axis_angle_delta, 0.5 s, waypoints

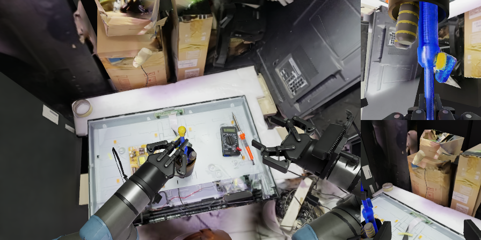R 488 -205 373, 74 57 -35, 61 -79 0, 87. L 508 2 322, 65 -72 -22, 74 67 -3, 11. Camera 307 44 921, 41 -7 -91, -18 -98 0

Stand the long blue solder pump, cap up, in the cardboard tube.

right position: 0.0 0.0 0.0; gripper: 8.8
left position: 0.0 0.0 -0.5; rotation: 0.27 0.38 0.88 0.2; gripper: 0.0
